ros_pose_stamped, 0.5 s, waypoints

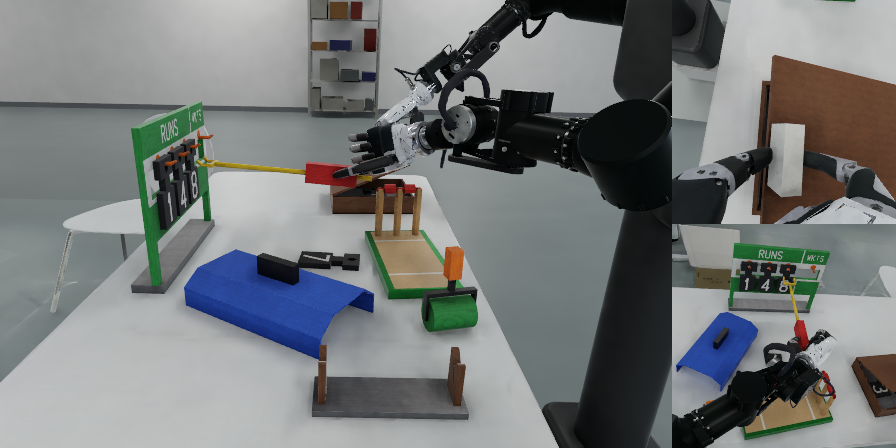R 401 -314 121, -7 43 -90, 98 22 3, 15, tips -1 108 196, -2 157 203, -11 117 143, -31 122 144, -48 130 145. L 512 -13 145, 86 20 -46, 7 -96 -28, 21, tips 26 106 197, 28 159 206, 31 119 145, 49 121 142, 66 128 140. Camera 427 808 370, 10 -93 -36, -99 -11 1
right_pose: {position: {x: 0.4015, y: -0.3135, z: 0.1206}, orientation: {x: -0.606, y: -0.763, z: -0.152, w: 0.166}}
right_gripper: {position: 0.0149}
right_thumb: {thumb_x: -0.0006, thumb_y: 0.1083, thumb_z: 0.1958}
right_index: {index_x: -0.0017, index_y: 0.1573, index_z: 0.2034}
right_middle: {middle_x: -0.0110, middle_y: 0.1171, middle_z: 0.1433}
right_ring: {ring_x: -0.0306, ring_y: 0.1220, ring_z: 0.1445}
right_little: {little_x: -0.0479, little_y: 0.1296, little_z: 0.1446}
left_pose: {position: {x: 0.5118, y: -0.0130, z: 0.1446}, orientation: {x: -0.854, y: 0.039, z: -0.499, w: 0.138}}
left_gripper: {position: 0.0210}
left_thumb: {thumb_x: 0.0263, thumb_y: 0.1061, thumb_z: 0.1970}
left_index: {index_x: 0.0281, index_y: 0.1586, index_z: 0.2057}
left_middle: {middle_x: 0.0312, middle_y: 0.1189, middle_z: 0.1455}
left_ring: {ring_x: 0.0495, ring_y: 0.1210, ring_z: 0.1420}
left_little: {little_x: 0.0662, little_y: 0.1282, little_z: 0.1398}

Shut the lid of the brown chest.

right_pose: {position: {x: 0.3774, y: -0.3182, z: 0.0651}, orientation: {x: -0.572, y: -0.775, z: -0.263, w: 0.062}}
right_gripper: {position: 0.0069}
right_thumb: {thumb_x: -0.0006, thumb_y: 0.1077, thumb_z: 0.1959}
right_index: {index_x: -0.0017, index_y: 0.1577, index_z: 0.2035}
right_ring: {ring_x: -0.0305, ring_y: 0.1220, ring_z: 0.1443}
left_pose: {position: {x: 0.5117, y: -0.0131, z: 0.1446}, orientation: {x: -0.855, y: 0.039, z: -0.498, w: 0.138}}
left_gripper: {position: 0.0000}
left_thumb: {thumb_x: 0.0263, thumb_y: 0.1057, thumb_z: 0.1971}
left_little: {little_x: 0.0662, little_y: 0.1282, little_z: 0.1397}
